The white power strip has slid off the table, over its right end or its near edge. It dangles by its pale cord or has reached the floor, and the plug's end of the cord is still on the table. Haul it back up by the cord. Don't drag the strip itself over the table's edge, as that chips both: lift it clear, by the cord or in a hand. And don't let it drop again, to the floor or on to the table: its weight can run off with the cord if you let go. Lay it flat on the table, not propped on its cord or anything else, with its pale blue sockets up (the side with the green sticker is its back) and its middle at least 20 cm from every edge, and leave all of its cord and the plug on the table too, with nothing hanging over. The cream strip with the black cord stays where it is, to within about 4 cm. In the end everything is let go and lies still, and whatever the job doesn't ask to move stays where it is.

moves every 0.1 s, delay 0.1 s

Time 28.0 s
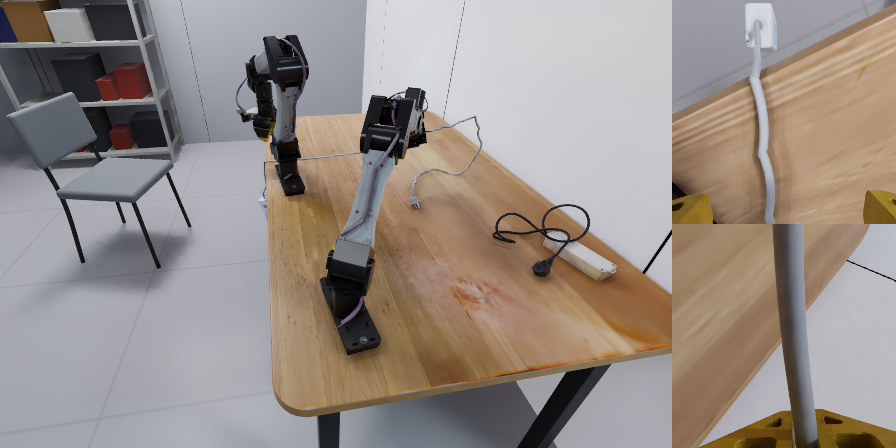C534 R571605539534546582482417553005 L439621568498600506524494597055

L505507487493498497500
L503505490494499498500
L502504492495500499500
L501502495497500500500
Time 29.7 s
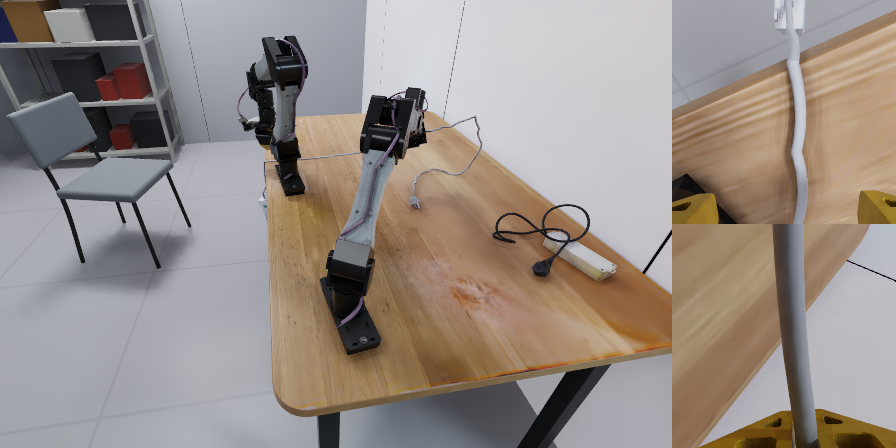C534 R571605539534546582482417553005 L441629562501600497522502598050

L492534508505500502500
L491526512506501503500
L491521513506501503500
L492518512505501502500
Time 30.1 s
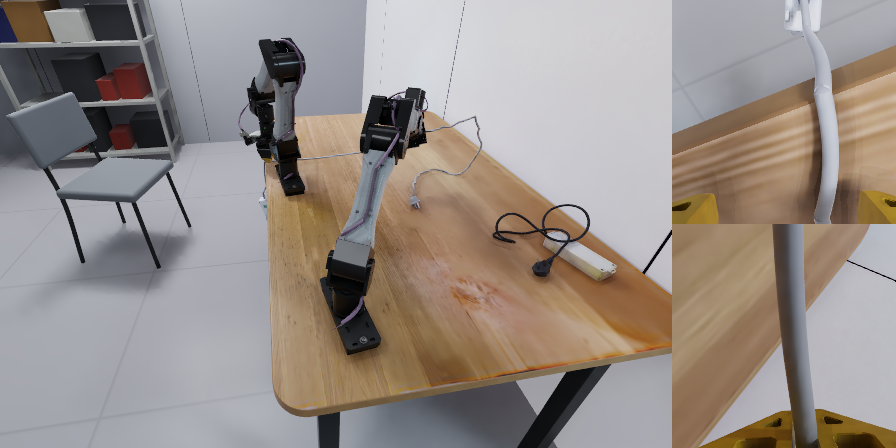C534 R571605539534546582482417553005 L441641561502600497521503598050

L494517510504501502500
L495511508504501501500
L496506507504501501500
L497505505503501501460
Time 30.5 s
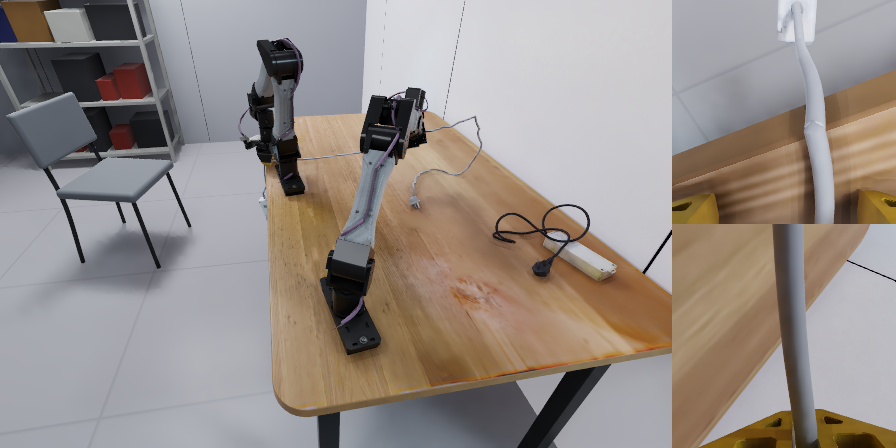C534 R571605539534546582482417553005 L440644562502600498521502598050

L497505505503501501460
L497504502501501501468
L499502500500501500488
L499502500500501500495
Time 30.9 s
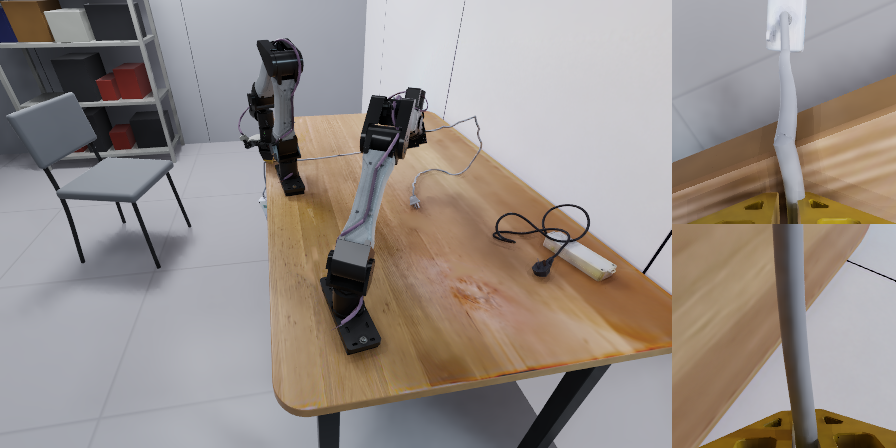C534 R571605539534546582482417553005 L439644563500600500521500598005

L500502499500501500495
L499502500500501500495
hold
hold
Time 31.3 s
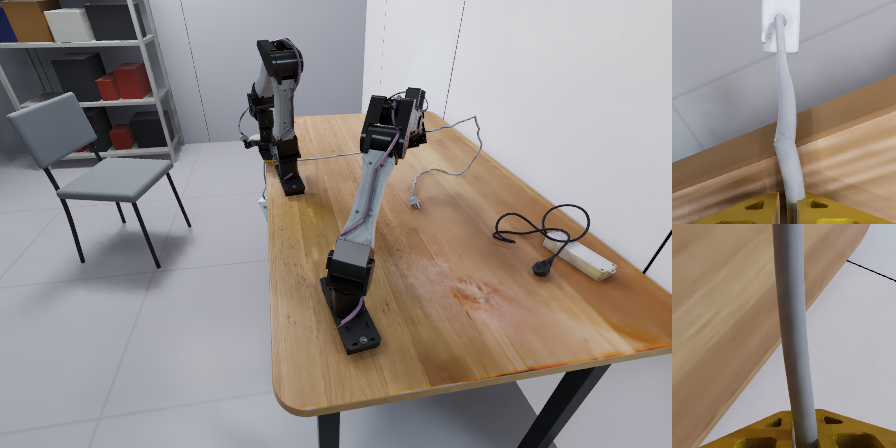C534 R571605539534546582482417553005 L439644563500600500521500598005

L499502501
hold
hold
hold
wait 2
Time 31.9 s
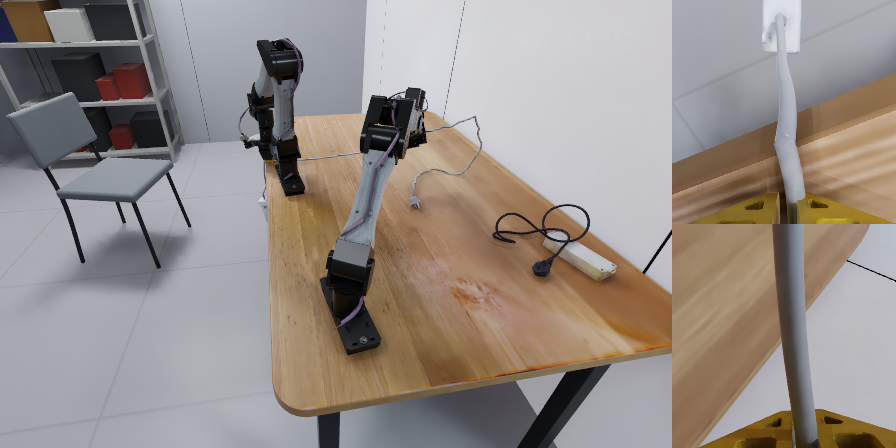C534 R571605539534546582482417553005 L439644563500600500522500598005

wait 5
R495505500500501502496
R491510500500501503496
R482519500500501506496 L497495498
R473528500499501509496 L493489498
R464533502499500511496 L487481498
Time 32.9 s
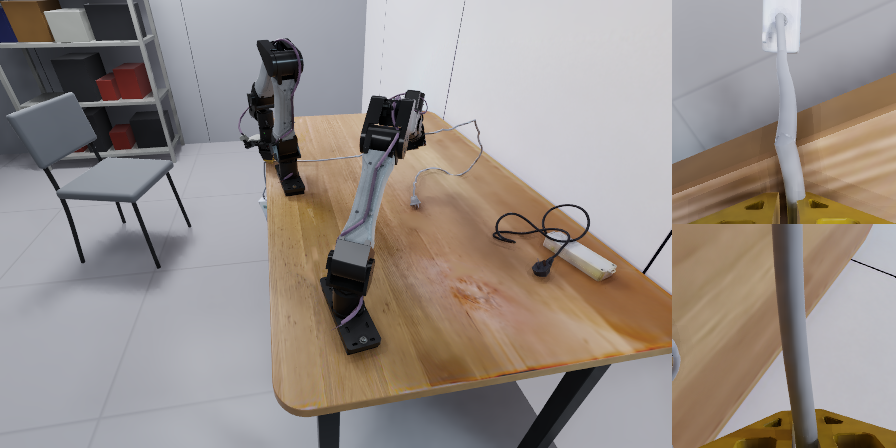C534 R570610538534548581487417554005 L439644562501600500522500598005

R459531504500500512496 L483474500
R459530504501500512496 L473471504502499501495
R460533503501501513496 L467473505502499501495
R457539501499500514496 L463477503501498501495
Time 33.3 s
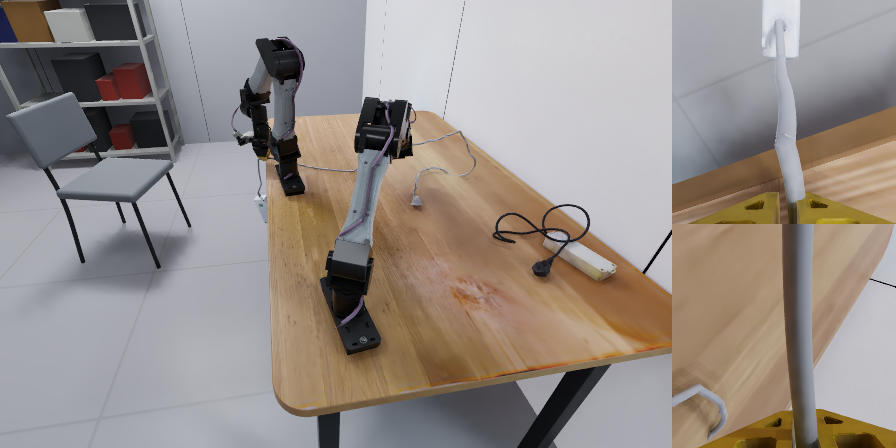C534 R559618539530550581496416554005 L431638561500600500518500598005

R456541501498500514496 L462481503501499500495
R457544501498500514496 L462480502501499500495
R458546500497500514496 L461478503501499500495
R465542499497500512496 L468467504503500502495
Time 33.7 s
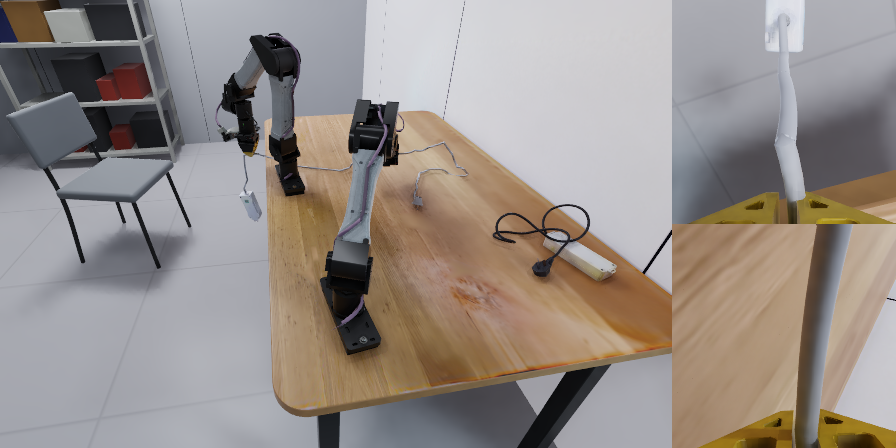C534 R548627540524553581506415553005 L419634561500600500512500599005

R471535498497499510496 L475458504504500503495
R481523498498499507496 L487442503505501506495
R488515498499499505496 L494429503507502508495
R493511497499499503531 L499418503509502510495
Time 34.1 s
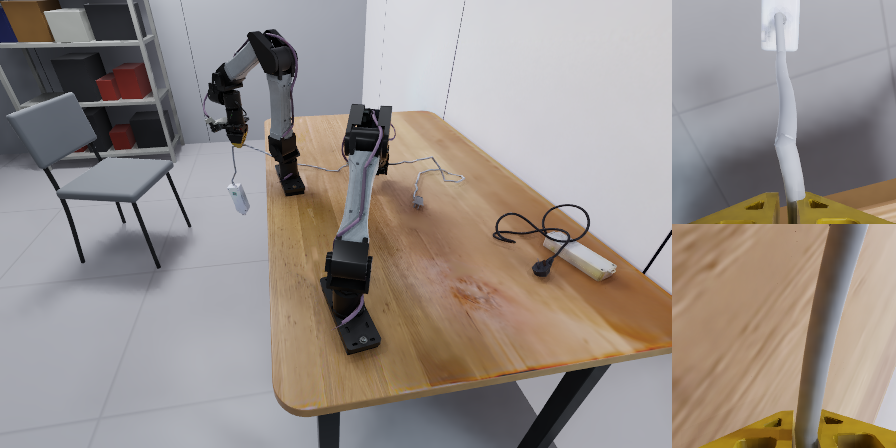C534 R542633540521556580512417554005 L412622561496600503512498599005

R494510497499499502531 L500414502509501510495
R492504490498499502522 L502416501509500510495
R491498483 L504419500509500510495
R488484473 L505418501511500512495
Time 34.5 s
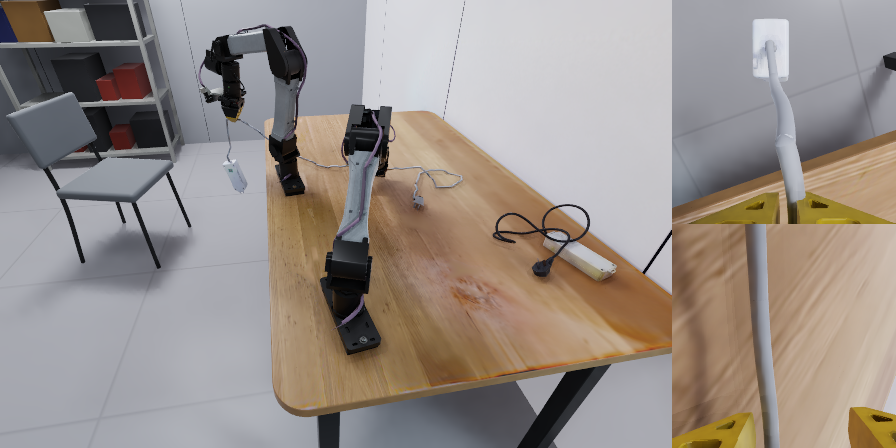C534 R542637537520558579513419556035 L410597563485598511514491599005

R487460469 L504416502514501515495
R487446464506501505540 L503414505517501518495
R488440464510503508540 L503413507519501520495
R490445465514505513531 L503412509521502521495
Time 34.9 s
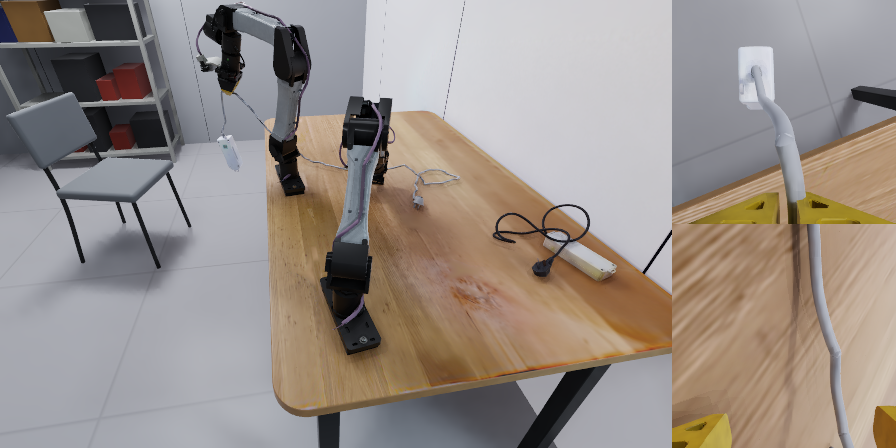C534 R539630525519559578517419557074 L410573563470593523516481597005

R493452466515507517511 L502412511522502522495
R496457467516508520505 L510414517523505521495
R498459466517509521500 L517415523523508521495
R500457466518510522500 L536432534521516515495
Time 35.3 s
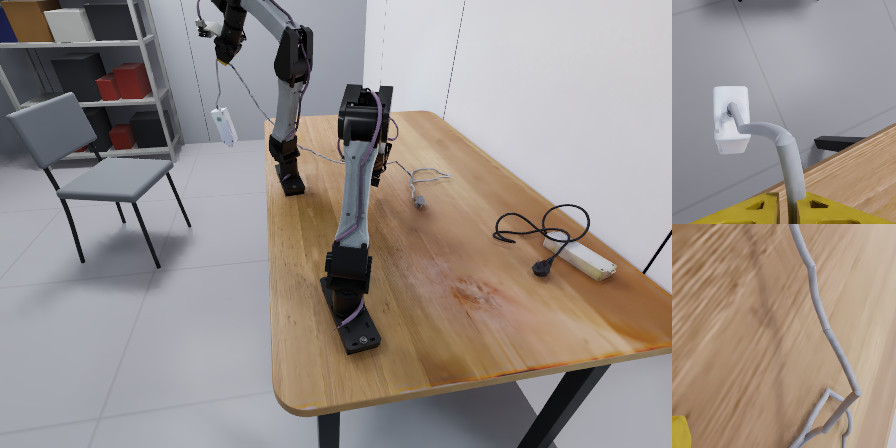C534 R537621513516554583535419546084 L411550567453579539525470592005

R499455467519510522500 L550448542517522510495
R498454468519509522500 L561469547512526505495
R498456467519509522500 L564478547510527502495
R499459466519509522500 L563482546509526501495
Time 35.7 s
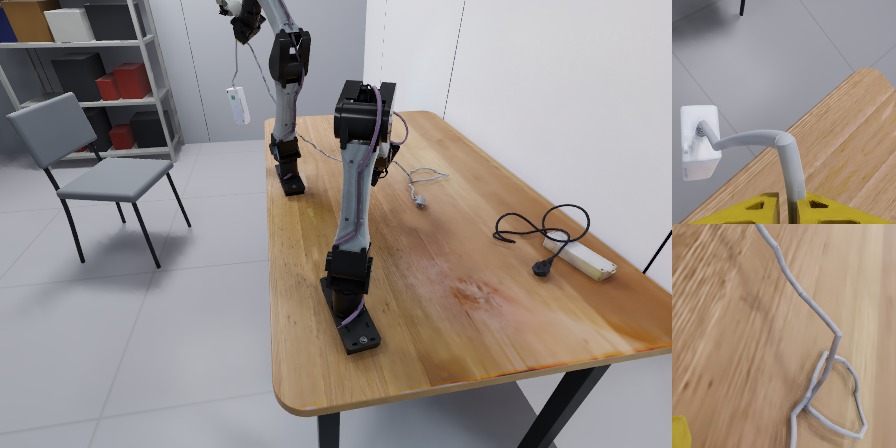C534 R537614503516547587554422532084 L427542580462573557550464579005

R500461465518509522500 L562481546510525500495
R500463465518509522500 L565479544511526499495
R500463465518509522500 L567477541512527498495
R501465464518509522500 L572474535513528498495
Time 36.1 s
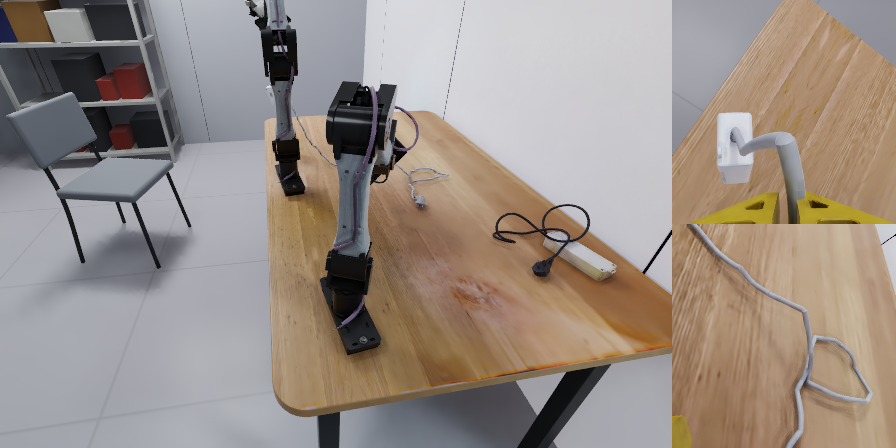C534 R537605490517536592574434513084 L452544595487576564574465557005

R501467464518509522500 L577474530514529497495
R502469463517509522500 L582474520514530496495
R502471463517508522500 L583474513513530495495
R503473463517508521500 L585473504513530495495
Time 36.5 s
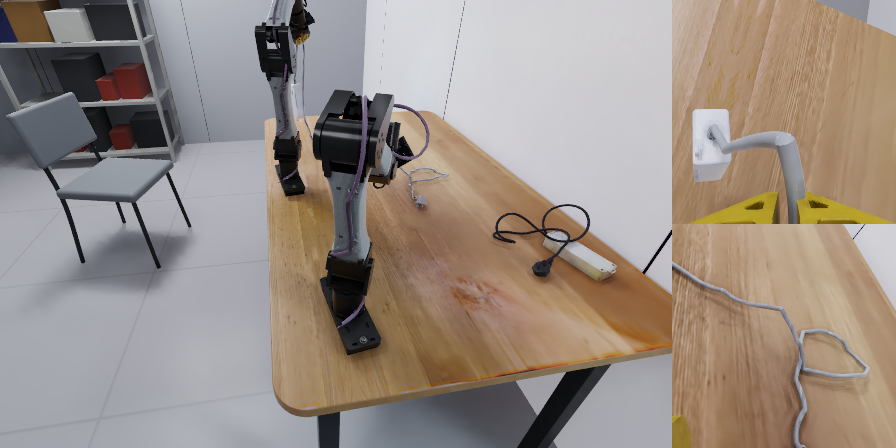C534 R539598480520528594585448498084 L473544602505576565587465534005

R503475462517508522500 L586473498513530494495
R502477463516508522500 L585475489512530494495
R502477462516508522500 L583475484511530493495
R502479462515508522500 L581474476511531493495
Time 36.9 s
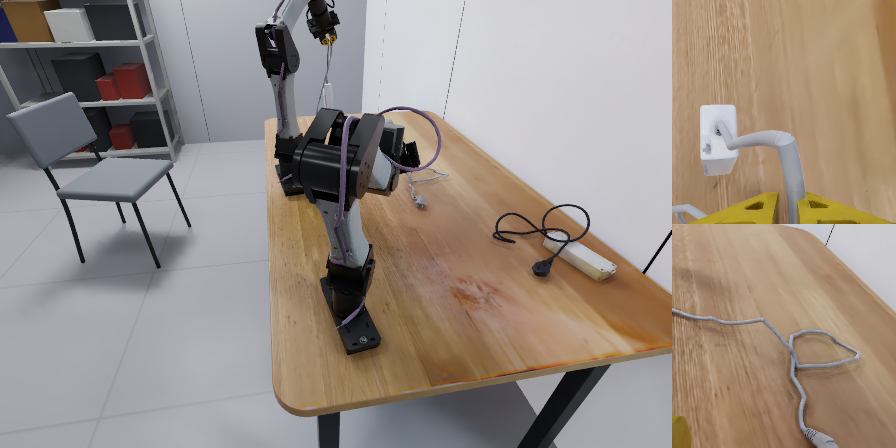C534 R541590467525516595594471480084 L502545599529575559594465500005

R503484461513508523500 L579473470511532493495
R502491466510507521500 L575473461511533493495
R501496471508506520500 L570473456511533492495
R499504482503503514500 L564473449511532492495
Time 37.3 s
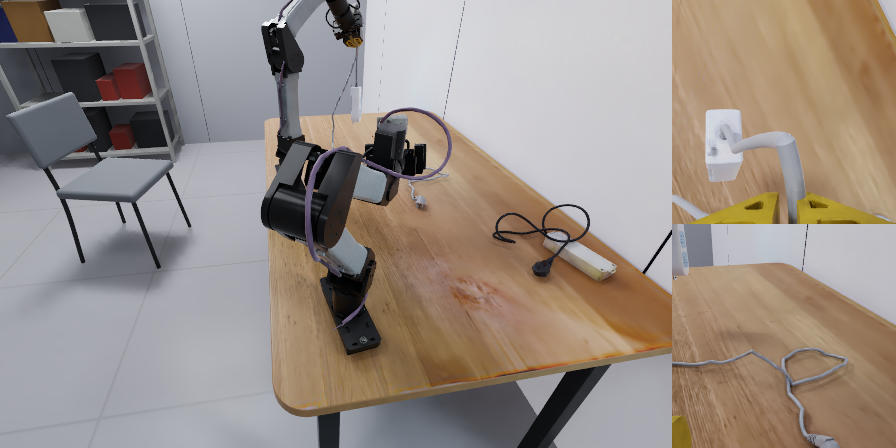C534 R542582456532506595595492469084 L525545587545575548589467468005

R499509490500501510500 L560473444510532491495
R499511495498500506500 L555472439510532491495
R499509496498500504500 L550472435510532490495
R499507497 L544473431510533490495
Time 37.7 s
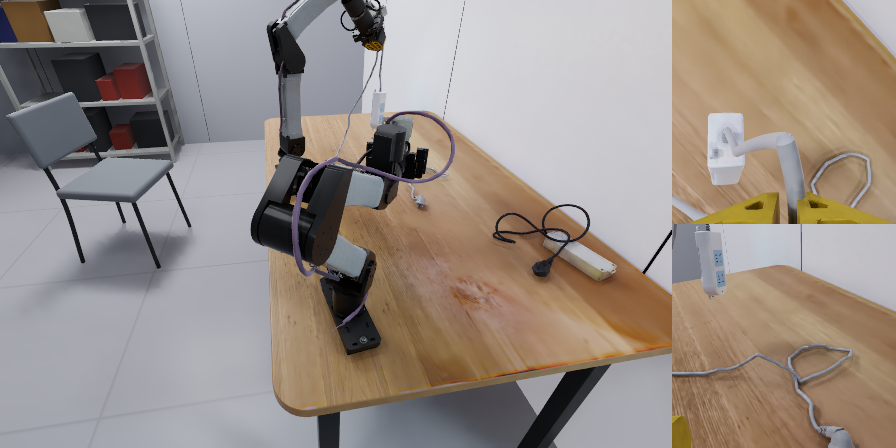C534 R542583454532507594595500468084 L542545568557575533573471439005

R499506497 L539473428509533490495
R499504497 L531474430509532490495
R500502498 L526475431508531490495
R500499499 L518476433507530490495
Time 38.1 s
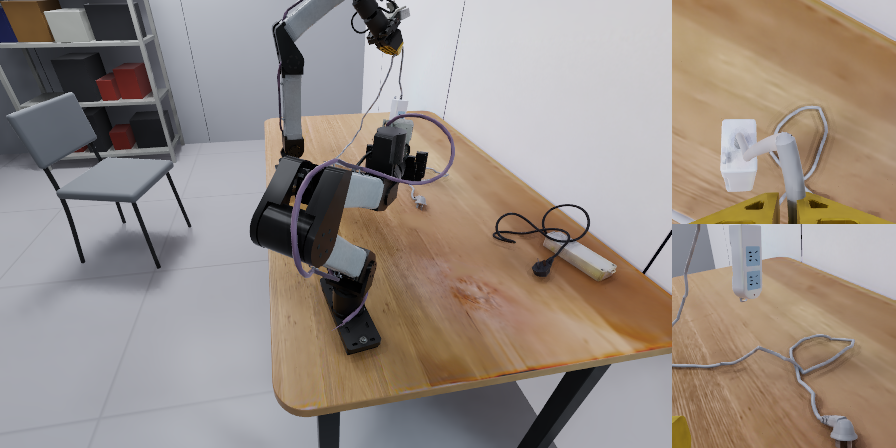C534 R542585454532509594595501468084 L551545546565574517549477416005

L514476433506530490495
L508477433506529490495
L504477433505529491495
L499478433505529491495
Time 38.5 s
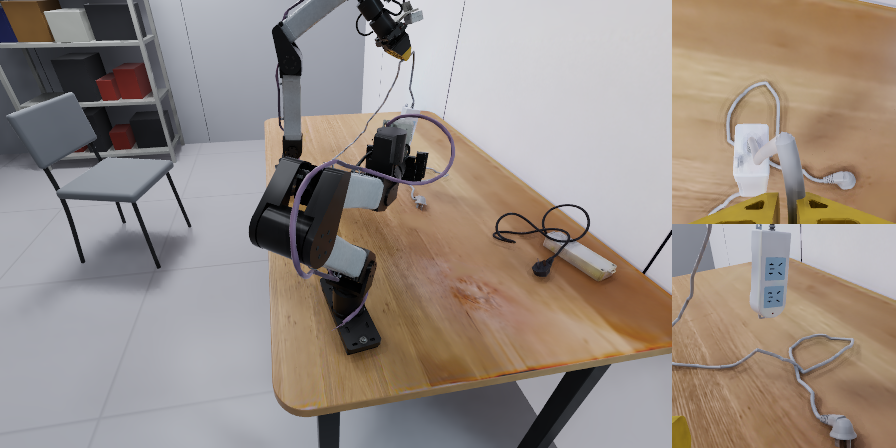C534 R542585453532509594595501468084 L554545525567575502521483404005

L495479434504529491496
L492481433504529492495
L490481433503529493495
L491481437502527493495
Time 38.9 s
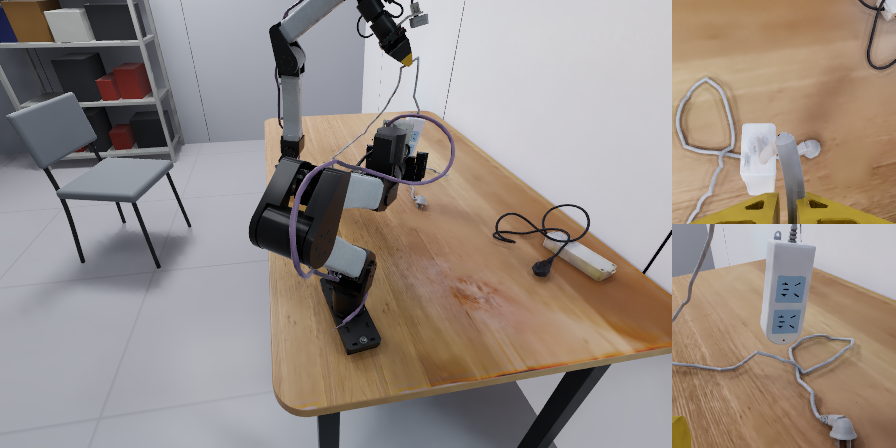C534 R542585453532509594595501468084 L551545504564576487492489401005

L492482442502524493495
L493483454500519493495
L494482464499516493495
L497481478497510493495
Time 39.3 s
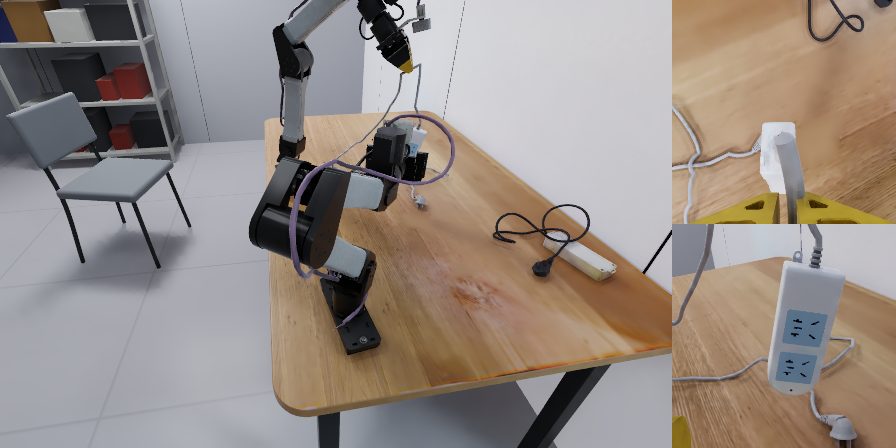C534 R542585453532509594595501468084 L549546489559578478471494404005

L499479486496506492495
L500479490495504492495
L500479491495503492495
L500479491495503492495
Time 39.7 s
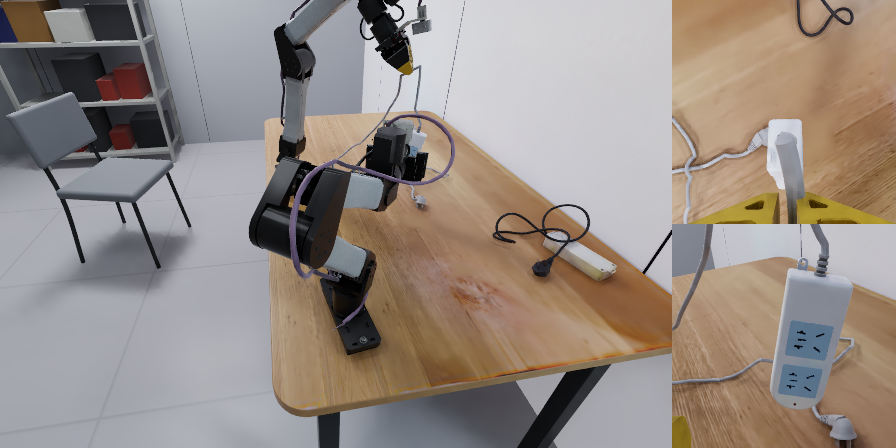C534 R542585453532509594595501468084 L549546488558578477469495405005

L500479491495503492495
L500481492495503493495
L501485494495502494495
L501489496496501496495
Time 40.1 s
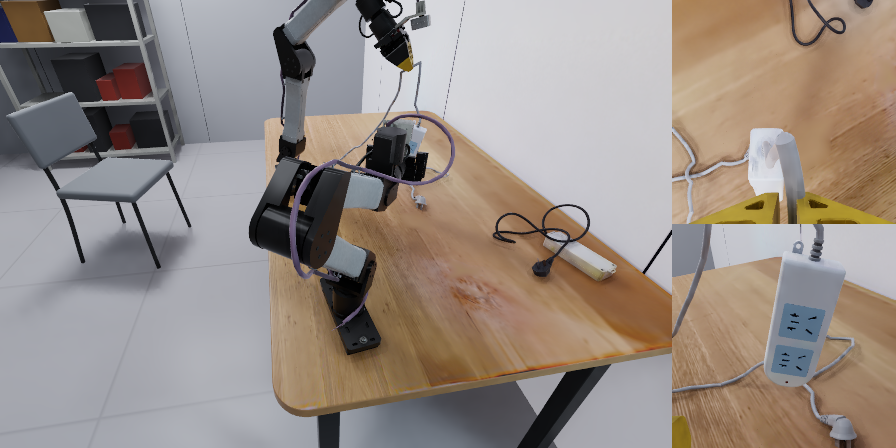C534 R542585453532509594595501468084 L549543486561575474467494406005

L500492498498501497495
L499494500
L499495500
L499497501
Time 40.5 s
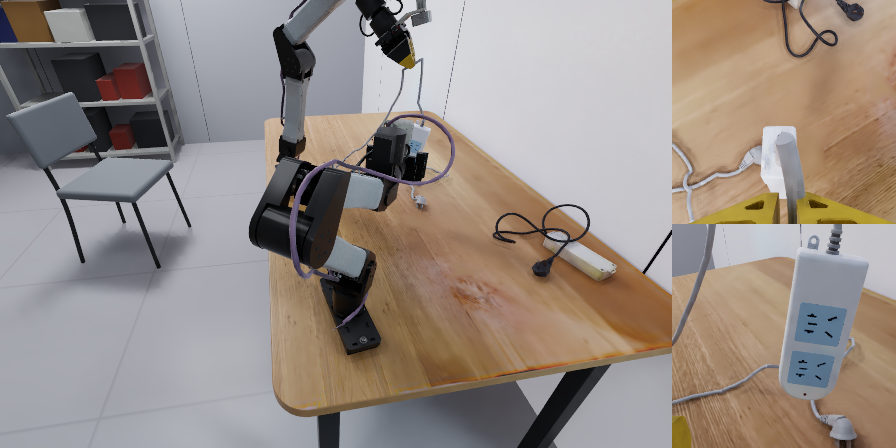C534 R542585453532509594595501468084 L550542486562573472466493406005

L499498501
hold
hold
hold
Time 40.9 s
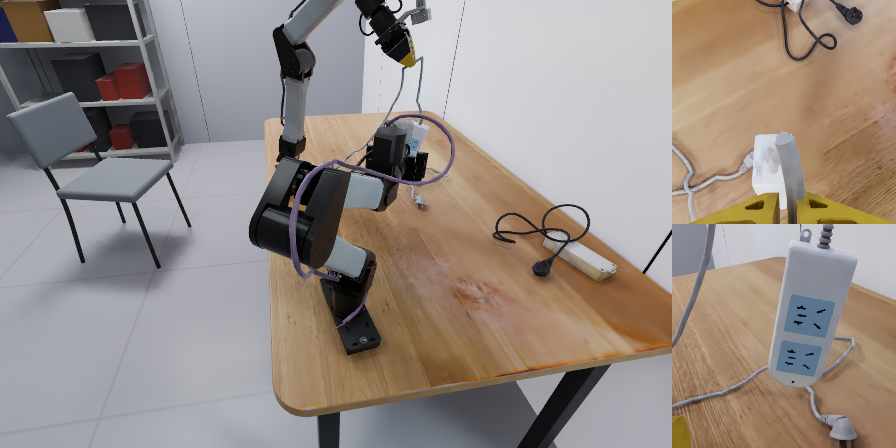C534 R542585453532509594595501468084 L550541486563573472466493406005

hold
hold
hold
hold
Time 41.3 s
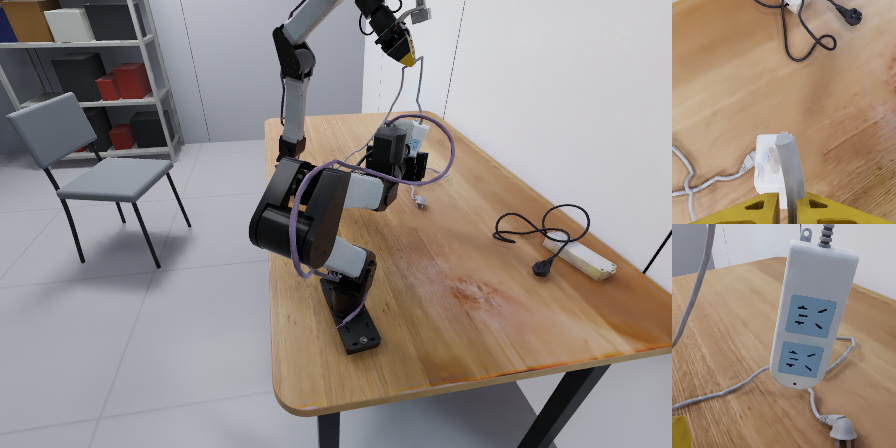C534 R542585453532509594595501468084 L550541486563572472466493406005

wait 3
R504502507499500503500
R508504515498500506500
R514506528497500511500
R518506537496499516500
R519506540497500516500
